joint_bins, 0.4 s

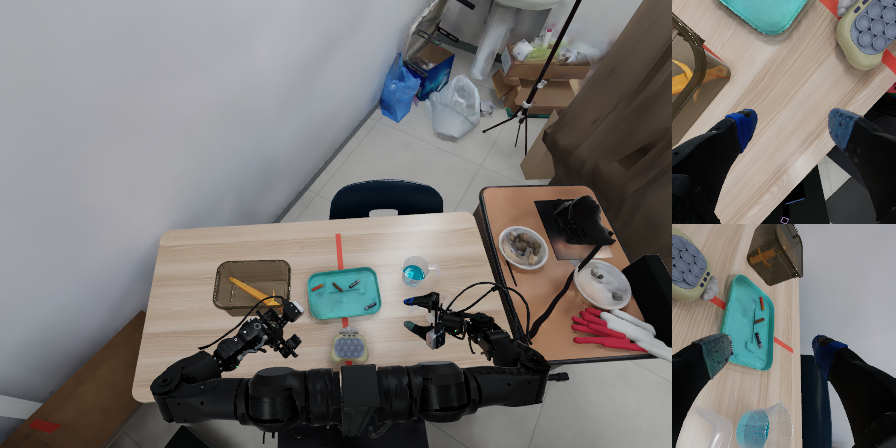R joints 19 73 -61 80 -11 -12 59, 240 -167 200, 33 90 -26, 55 4 84, 67. L joints -26 -78 60 121 -58 -4 43, 214 164 156, 28 -32 -91, -76 -65 0, 59. Camera -109 45 1244, 53 -2 -85, -4 -100 0

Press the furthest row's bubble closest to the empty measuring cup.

done
